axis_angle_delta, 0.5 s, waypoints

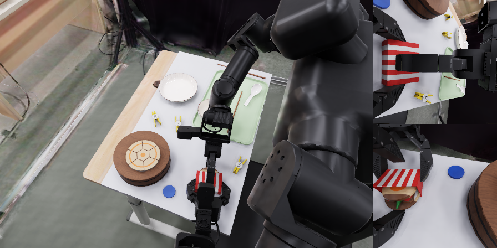R 189 47 14, -11 48 -87, 22 -84 -50, 108. L 187 53 13, 21 -80 -56, -97 -25 0, 92. Camera 128 427 909, 21 -54 -82, -93 -36 0

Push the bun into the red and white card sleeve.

right position: -0.2 0.6 0.0; rotation: 0.66 0.61 0.44 0.1
left position: 0.0 0.0 0.0; gripper: 8.8
